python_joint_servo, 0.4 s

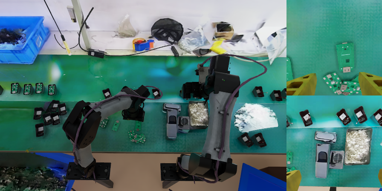R joints -12 76 97 -84 -7 -11, 270 -269 312, 46 2 -89, 2 -100 -2, 94. L joints -40 104 73 -56 0 -32, 256 11 69, 4 -4 -100, -14 -99 3, 52. Camera -139 -31 918, 54 0 -84, 1 -100 1
right.servo_j([-0.212, 1.333, 1.690, -1.463, -0.119, -0.199])
right.gripper.move(0.094)
left.servo_j([-0.703, 1.812, 1.274, -0.975, 0.007, -0.567])
left.gripper.move(0.052)

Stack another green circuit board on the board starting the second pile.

left.servo_j([-0.768, 1.896, 1.294, -0.967, 0.013, -0.708])
